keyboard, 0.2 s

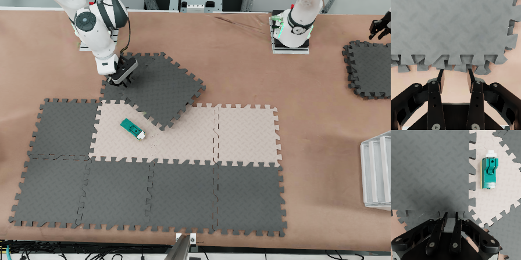R -325 941 553, 9 99 -6, -64 1 -77, 26. L 886 960 816, 0 100 -7, -100 0 4, 42. Camera 1041, -1 95 32, 100 1 0

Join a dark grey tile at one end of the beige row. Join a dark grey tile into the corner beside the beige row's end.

R> a27 r1 s9 e4 x26 L> x1
